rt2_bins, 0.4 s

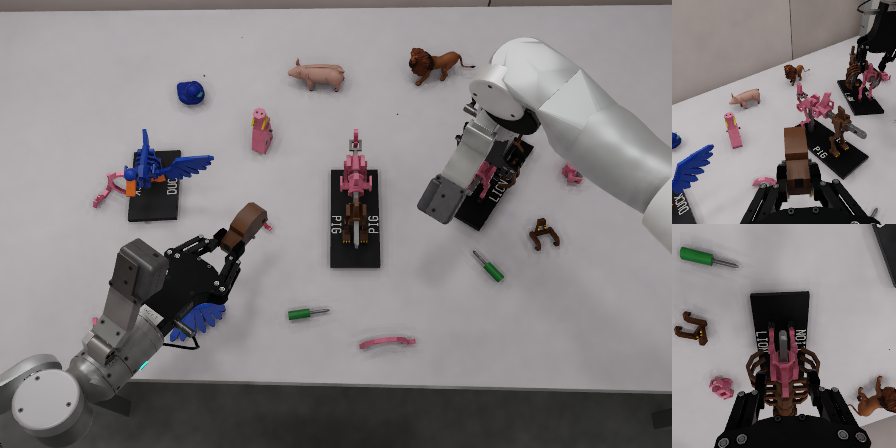R 568 -215 117, 16 -11 -98, 59 80 0, 39. L 441 125 161, 78 -58 -26, -60 -80 0, 21. Camera 156 -5 848, 41 0 -91, -3 -100 -1

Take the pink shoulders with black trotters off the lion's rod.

0 130 127 117 128 128 128 114 128 128 128 128 128 128 255
